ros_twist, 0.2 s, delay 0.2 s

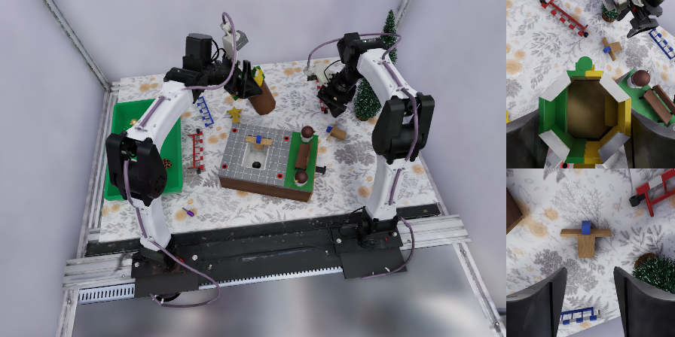R 413 -285 131, 16 21 -97, 83 -55 2, 52. L 431 -8 255, 30 -88 -37, -85 -42 33, 67. Camera -167 44 881, 46 -3 -89, -11 -99 -2

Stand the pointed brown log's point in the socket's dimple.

right_twist: {linear: {x: -0.025, y: 0.002, z: -0.051}, angular: {x: 0.00, y: 0.11, z: 0.03}}
right_gripper: {position: 0.052}
left_twist: {linear: {x: -0.197, y: 0.028, z: -0.008}, angular: {x: 0.33, y: -0.70, z: -0.96}}
left_gripper: {position: 0.027}
